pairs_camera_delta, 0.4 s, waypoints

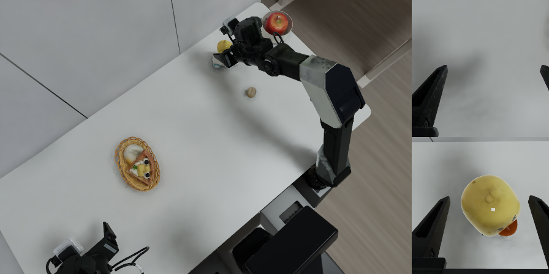R 64 -294 849, -47 -39 79, 78 -60 17, 77. L -298 261 662, -47 -33 82, 75 -64 17, 91. Camera 839, 0 -26 -97

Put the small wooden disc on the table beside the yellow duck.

R: position x=+5 y=-1 z=-33 rotation rx=-0.8 ry=+0.7 rz=+0.2 grip=-1 | L: position x=+0 y=+0 z=+0 grip=+1
